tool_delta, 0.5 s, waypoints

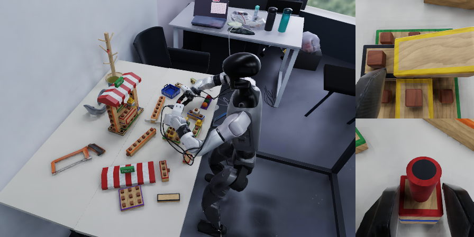R 9 941 1084, -74 50 -45, -52 0 85, 31. L 14 907 912, 27 71 65, 93 -1 -37, 71. Camera 972, 0 70 72, 100 0 0

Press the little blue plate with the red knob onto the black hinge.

R595442518538502477488 L460497407512514484499
